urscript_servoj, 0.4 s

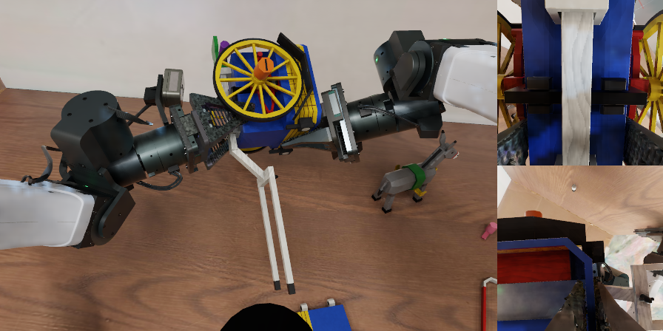R joints 10 105 88 -56 -66 77, 348 -35 249, -3 91 -41, -84 -24 -49, 5. L joints -14 84 32 60 44 -68, 341 41 279, 51 -85 9, -45 -17 88, 64. Camera -25 2 567, 70 4 -71, 9 -100 3
servoj([0.1773, 1.8252, 1.5319, -0.9737, -1.1438, 1.3386]) # right
rq_move(242) # right
servoj([-0.2359, 1.4645, 0.5659, 1.0411, 0.7652, -1.1844]) # left
rq_move(78) # left

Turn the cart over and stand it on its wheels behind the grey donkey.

servoj([0.1794, 1.8287, 1.5383, -0.9894, -1.1354, 1.3277]) # right
rq_move(255) # right
servoj([-0.2367, 1.4614, 0.5633, 1.0422, 0.7661, -1.1843]) # left
rq_move(40) # left
